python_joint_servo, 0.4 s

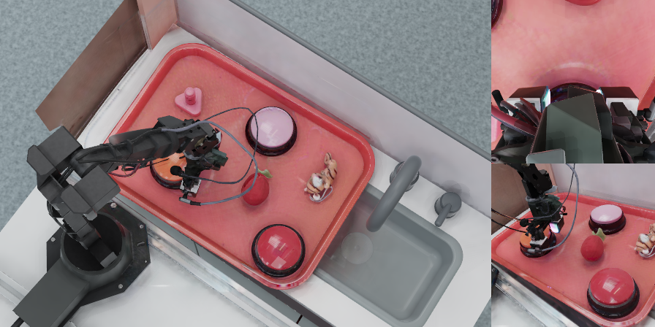R joints -7 1 51 0 38 61, 206 -27 41, 0 0 -100, -93 -37 0, 42. Camera -36 -329 1341, 22 18 -96, 64 -77 0
arm.servo_j([-0.128, 0.018, 0.894, -0.003, 0.655, 1.065])
arm.gripper.move(0.042)

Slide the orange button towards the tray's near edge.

arm.servo_j([-0.024, -0.013, 0.930, -0.003, 0.650, 1.143])
